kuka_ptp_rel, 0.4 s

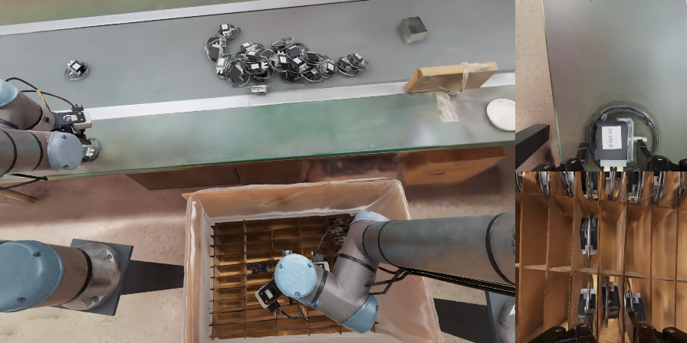R joints 159 -48 121 -162 -90 -33, 57 11 -110, 0 -1 -100, -97 -22 0, 36. L joints 92 -83 147 -157 -86 89, 336 661 28, 6 6 -100, 100 6 6, 52. Camera 50 52 737, 35 10 -93, 12 -99 -6

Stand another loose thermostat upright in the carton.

R: PTP_REL {A1 0.00, A2 -11.88, A3 -0.47, A4 12.41, A5 0.00, A6 0.00}
R: GRIP(52.3)
L: PTP_REL {A1 -0.07, A2 -0.02, A3 -0.01, A4 0.05, A5 0.20, A6 -0.08}
L: GRIP(0.0)
